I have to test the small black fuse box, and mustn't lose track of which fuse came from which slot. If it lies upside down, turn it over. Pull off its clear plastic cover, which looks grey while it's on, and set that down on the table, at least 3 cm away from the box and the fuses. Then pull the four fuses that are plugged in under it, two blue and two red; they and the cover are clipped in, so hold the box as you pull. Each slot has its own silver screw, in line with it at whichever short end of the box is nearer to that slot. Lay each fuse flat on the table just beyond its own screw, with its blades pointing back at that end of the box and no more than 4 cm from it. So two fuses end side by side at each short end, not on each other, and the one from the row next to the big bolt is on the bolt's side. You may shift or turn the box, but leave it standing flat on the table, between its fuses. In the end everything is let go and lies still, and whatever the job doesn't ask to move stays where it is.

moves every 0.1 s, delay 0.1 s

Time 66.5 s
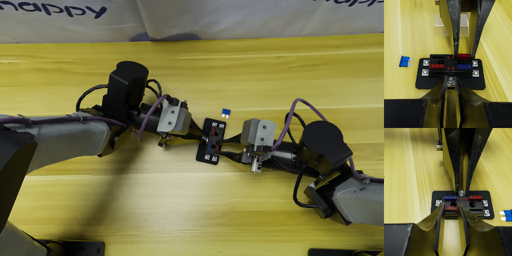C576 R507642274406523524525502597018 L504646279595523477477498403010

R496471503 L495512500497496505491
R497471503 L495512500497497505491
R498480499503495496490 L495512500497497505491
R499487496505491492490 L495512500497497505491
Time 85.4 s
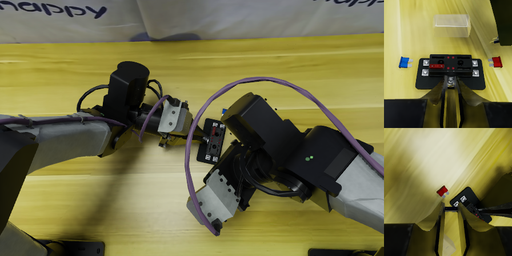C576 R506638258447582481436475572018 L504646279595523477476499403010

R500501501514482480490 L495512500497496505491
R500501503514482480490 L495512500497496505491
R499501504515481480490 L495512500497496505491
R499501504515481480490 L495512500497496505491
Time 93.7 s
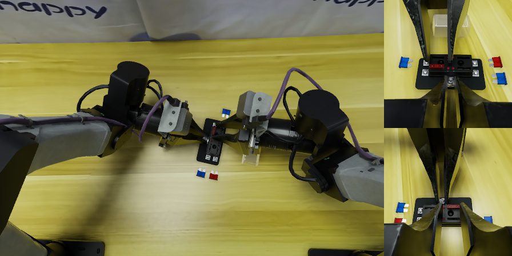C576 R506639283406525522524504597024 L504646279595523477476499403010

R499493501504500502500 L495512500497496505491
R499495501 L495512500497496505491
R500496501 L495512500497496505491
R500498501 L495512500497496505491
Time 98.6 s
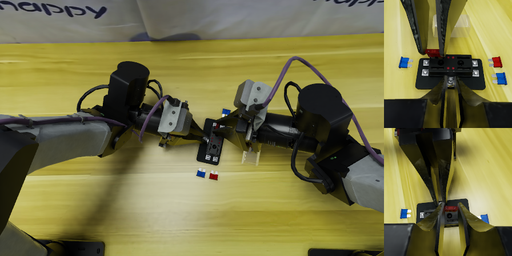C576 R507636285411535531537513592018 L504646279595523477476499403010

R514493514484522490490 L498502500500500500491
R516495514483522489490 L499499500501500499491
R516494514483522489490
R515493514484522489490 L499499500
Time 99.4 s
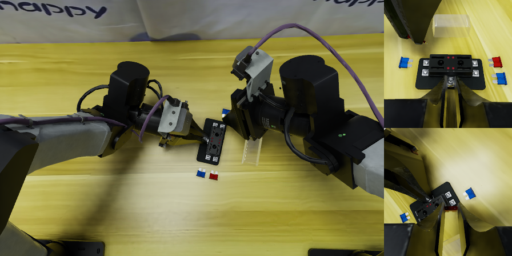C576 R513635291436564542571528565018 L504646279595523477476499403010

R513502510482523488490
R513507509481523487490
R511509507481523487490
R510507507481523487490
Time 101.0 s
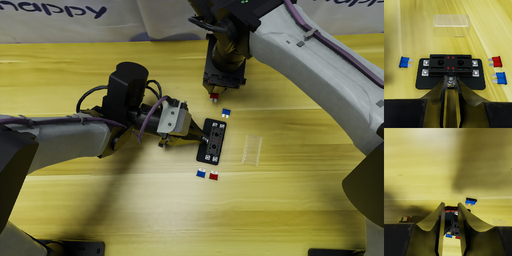C576 R508644307493599511598509480018 L504646279595522477477499403010

R512513481491507490490
R508510488494505493490
R507511492496504494490
R508512493496503494490
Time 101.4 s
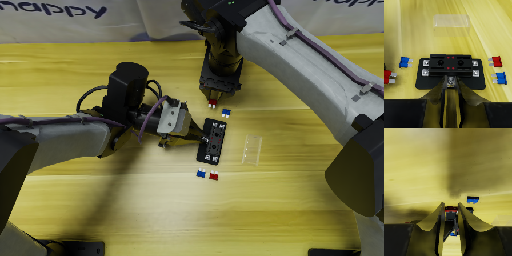C576 R508646303496600506597505476018 L504646279595522477477499403010

R509514493496502494490
R509515493496502494490
R509516494497502494490
R509515494497502494490
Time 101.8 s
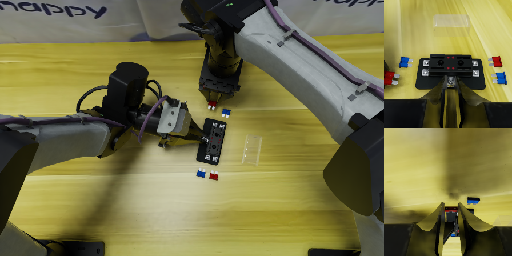C576 R509647303497600504597504475018 L504646279595522477477499403010

R508513496498501495490
R507510498499501496490
R507510498499501496490
R507509499499501496490
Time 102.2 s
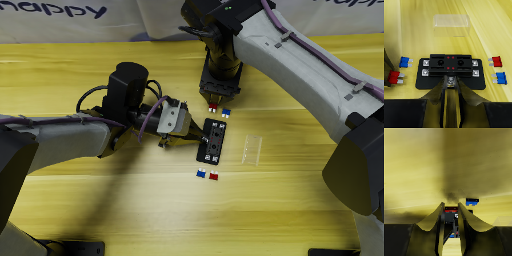C576 R509649302498600503597503475018 L504646279595522477477499403010

R506508499499501496490
R506507499499501496490
R505505499499501497490
R504503499
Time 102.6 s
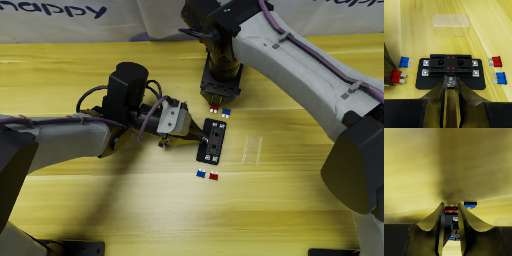C576 R510650302501600503597500474018 L504646279595522477477499403010

R502500498
R502500498
R501500498
R501500498
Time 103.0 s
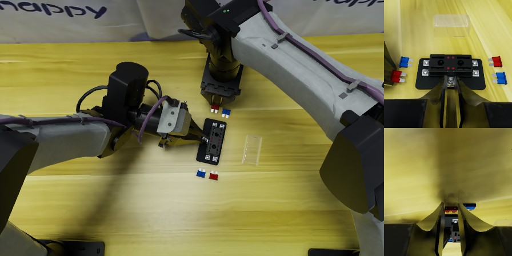C576 R510650302501600503597499474018 L504646279595522477477499403010

R501500498
R501500498
R501500498
R501500498
R501500498
R501500498
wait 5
R500499500500500500514 L500499500500500500525
R500499500500500500506 L500499500500500500525
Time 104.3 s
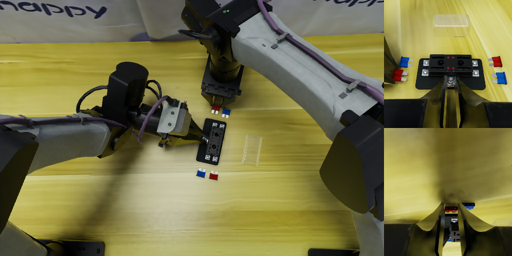C576 R511651301502600502597499474018 L504646279595522477477499403013

R500499500500500500505 L500499500500500500520
L502500497
L502500496
L502500497
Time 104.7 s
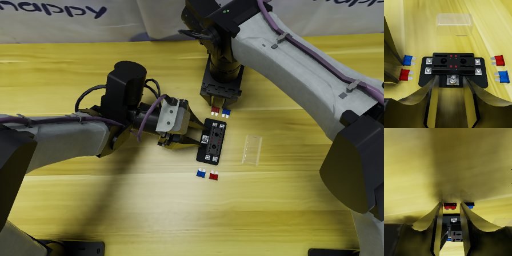C576 R511650301502600502597499474024 L503646280595522478478500403034

L501500497
R499493501 L501496498
R499487501 L501492498
R500471499 L497482499499501501500
R501456499503500501500 L494471500500501503500
R512448486508500500500 L483461505502501506500
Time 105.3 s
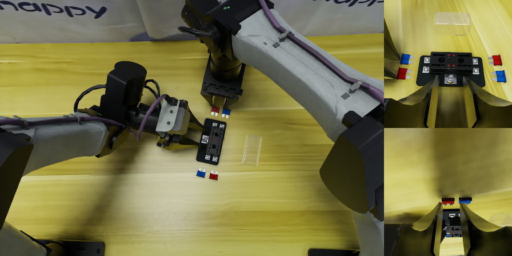C576 R511647301503600501596497474024 L502646277594525477478494403034

R523443472512500499500 L475451511506502507500
R525442469515500499500 L474452515508502506500
R516445482519500502500 L476460508506503505500
R504464499517500504500 L486476498503504503500
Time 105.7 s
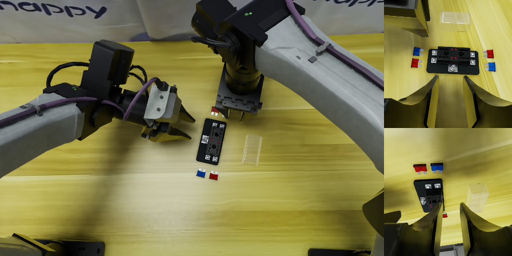C576 R520633288508600505596494474024 L494635282591535480479497402034

R500482507512501503500 L494483496502503500500
R496490512509501503500 L500482500504503497500
R495491512508500504500 L504479505506502495500
R495490511508500504500 L505477508507502494500
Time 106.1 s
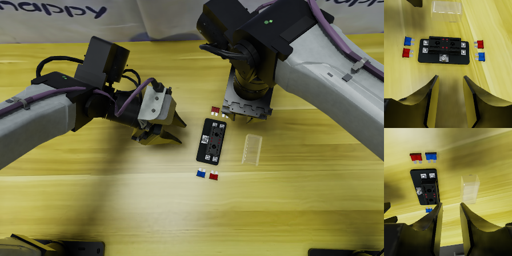C576 R521631287508599509596494474024 L491637279589539476478491403034

R495490510508500504500 L506476510508501494500
R496490508507500503500 L506478510507501494500
R497489506505500503500 L505483507505501495500
R498491504504500502500 L504490504503501496500
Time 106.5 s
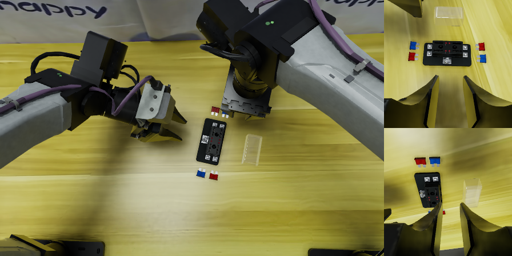C576 R520630289507599514596497474024 L492632281590538478477497403034

R498494502 L502496501501501497500
R499498501 L502497500
L501498500
hold
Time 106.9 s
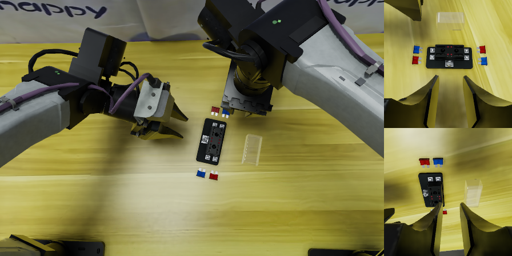C576 R520629290506599516596499474024 L492631281590537477476498403034

hold
hold
hold
hold
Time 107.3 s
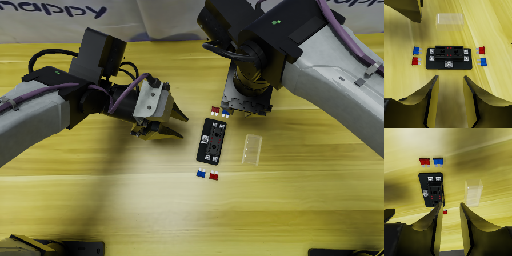C576 R520629290506599516596499474024 L493631281590536477476498403034

hold
hold
hold
hold
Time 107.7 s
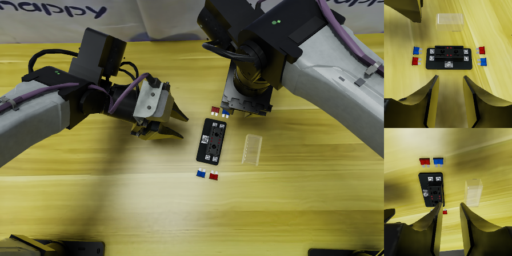C576 R520629290506599516596499474024 L493631281590536477476498403034

hold
hold
hold
hold
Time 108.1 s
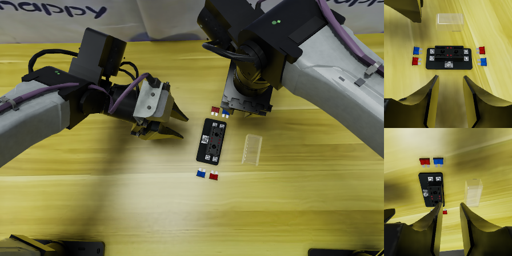C576 R520629290506599516596499474024 L493631281590536477476498403034

hold
hold
hold
hold
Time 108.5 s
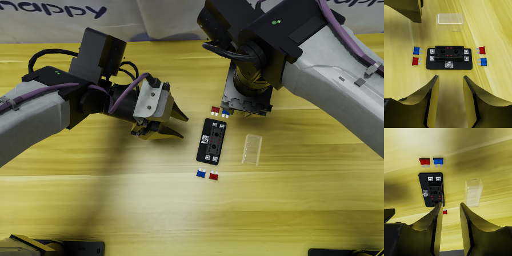C576 R520629290506599516596499474024 L493631281590536477476498403034

done
